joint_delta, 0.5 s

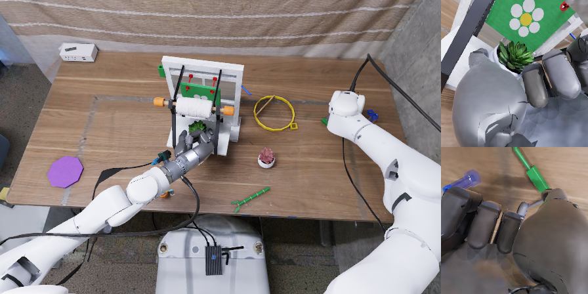R joints 17 -54 -95 -75 -4 -47 24, 658 -470 56, -10 0 -99, -64 77 7, 28, tips -35 -146 232, -32 -180 233, -14 -149 135, 6 -152 126, 27 -155 120. L joints 49 50 40 -135 154 -28 -3, 520 39 178, 99 12 -11, 12 -99 -1, 69, tips -50 129 235, -52 207 234, -9 138 133, 10 140 129, 36 142 125. Camera 72 -47 947, 45 1 -89, 2 -100 0

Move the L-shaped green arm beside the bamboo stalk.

R455529513556519526453502t500500500i500500500m500500500l500500500 L499499500500501500499503t500500500i500500500
